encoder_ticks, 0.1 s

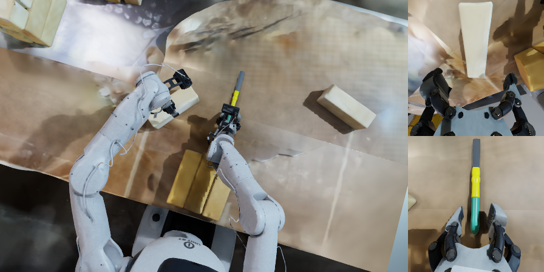R joints -164 99 119 -65 87 31 -18, 621 -26 25, 76 0 -65, -1 -100 -1, 56. L joints -21 -66 22 -49 -20 -18 -80, 573 233 188, 6 -4 -100, -63 -78 0, 120. Camera 412 31 1331, 6 2 -100, 28 -96 0
182,3179,3397,1312,3037,2402,1840,56,1804,1298,2295,1487,1826,1844,1135,120

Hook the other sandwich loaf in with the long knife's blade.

182,3178,3397,1312,3037,2402,1840,50,1804,1298,2295,1487,1826,1844,1135,120
